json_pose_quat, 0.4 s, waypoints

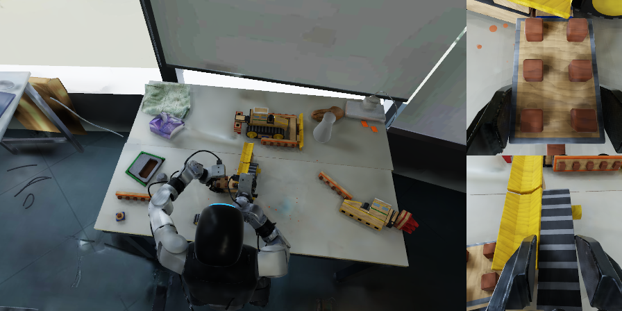R 348 -74 73, 89 -18 -42, -17 -98 7, 31. L 347 35 21, 3 -68 -73, -100 -7 2, 63. Camera -153 -39 1107, 51 3 -86, 7 -100 0
{"right": {"position": [0.348, -0.074, 0.073], "rotation": [0.075, 0.842, -0.052, 0.531], "gripper": 0.031}, "left": {"position": [0.347, 0.035, 0.021], "rotation": [0.257, 0.682, -0.633, 0.261], "gripper": 0.063}}

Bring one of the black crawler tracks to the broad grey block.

{"right": {"position": [0.346, -0.060, 0.073], "rotation": [0.062, 0.843, -0.036, 0.534], "gripper": 0.000}, "left": {"position": [0.345, 0.033, 0.021], "rotation": [0.259, 0.681, -0.634, 0.259], "gripper": 0.023}}
